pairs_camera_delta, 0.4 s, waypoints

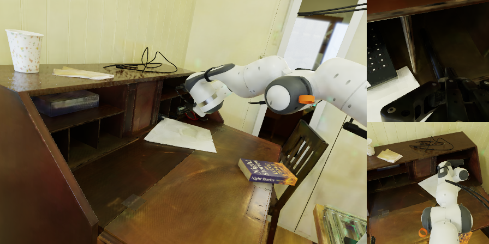R -34 -44 1238, -68 33 66, 65 -14 74, 0. Camera 410, 19 -92 -34

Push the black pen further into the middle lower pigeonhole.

position x=+0 y=+3 z=-9 rotation rx=-0.8 ry=-0.5 rz=-1.2
